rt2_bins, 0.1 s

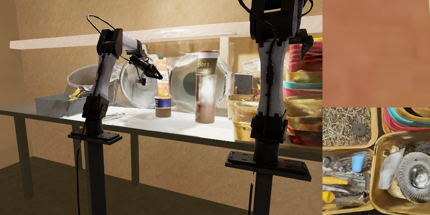R 270 -356 310, 47 -1 -88, 0 -100 1, 93. L 450 221 218, 23 -81 -54, 95 30 -5, 93. Camera -654 -284 280, 89 41 -19, 42 -91 0

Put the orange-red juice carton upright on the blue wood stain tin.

0 128 128 128 128 128 128 0 127 130 128 128 128 128 1
